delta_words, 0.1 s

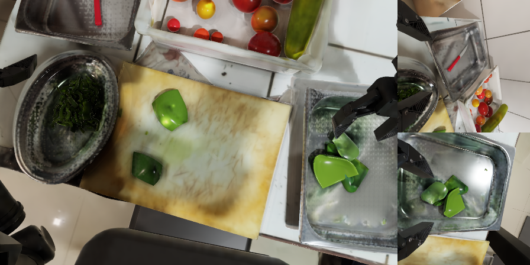R 333 694 126, -19 91 -36, -98 -19 3, 94. L -367 636 317, 50 58 65, 80 -1 -60, 103. Camera 770, 0 98 19, 100 0 0

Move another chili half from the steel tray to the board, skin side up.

R right 4 away 1 tipaway 2 cw 6 tipright 2 open 1
